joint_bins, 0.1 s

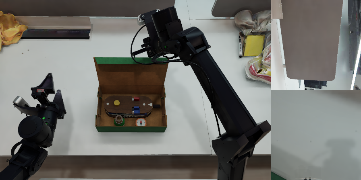R joints 29 115 128 -60 1 2, 471 -49 267, 57 30 -76, 45 -89 -2, 0. L joints -18 52 19 32 -20 -89, 334 252 223, 100 2 -5, 5 -1 100, 87. Camera -2 -2 848, 46 -1 -89, 1 -100 1

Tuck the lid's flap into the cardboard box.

128 128 128 128 128 128 0 128 128 128 128 128 128 255
